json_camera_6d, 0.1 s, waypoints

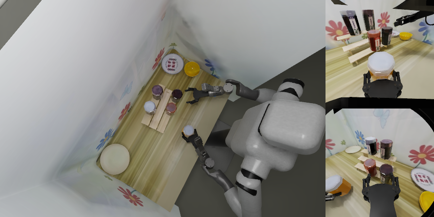R 162 -79 1105, -94 15 31, -10 -98 19, 72. L 173 158 1169, -45 -73 51, 88 -48 9, 70. Camera 1259, 0 -20 -98
{"right": {"position": [0.162, -0.079, 1.105], "rotation": [-0.333, -0.146, -0.932, -0.097, -0.977, 0.187], "gripper": 0.072}, "left": {"position": [0.173, 0.158, 1.169], "rotation": [-0.173, -0.487, -0.856, 0.875, -0.475, 0.093], "gripper": 0.070}}

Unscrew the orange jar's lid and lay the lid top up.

{"right": {"position": [0.176, -0.039, 1.102], "rotation": [-0.334, -0.121, -0.935, -0.178, -0.966, 0.189], "gripper": 0.072}, "left": {"position": [0.175, 0.158, 1.166], "rotation": [-0.161, -0.487, -0.858, 0.879, -0.467, 0.100], "gripper": 0.030}}
